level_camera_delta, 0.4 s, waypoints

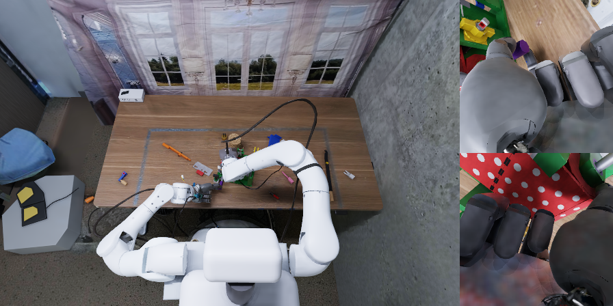R -17 1267 631, 9 100 -3, -22 -1 -98, 78, tips -78 -118 234, -76 -211 234, -26 -135 139, -12 -144 129, 5 -151 122. L -37 1279 506, 96 27 4, -27 96 0, 14, tips -65 157 216, -66 180 217, -32 147 125, -13 153 117, 9 153 118. Camera 1335, 1 88 48, 100 -1 0

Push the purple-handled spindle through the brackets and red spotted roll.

R500500500500500500457t500500500i500500500r500500500 L503500511500500500486i500500500m500500500
